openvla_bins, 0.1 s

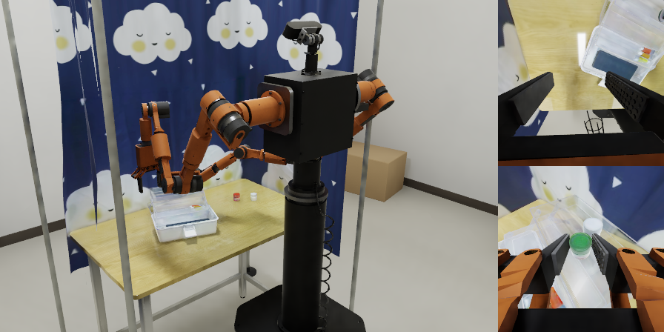R -299 104 2037, -79 49 36, 21 -33 92, 33. L -393 94 1765, -2 93 37, 76 -23 60, 73. Camera 935, 0 -94 -34

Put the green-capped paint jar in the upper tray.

129 128 128 128 128 128 166 128 128 128 128 128 128 255
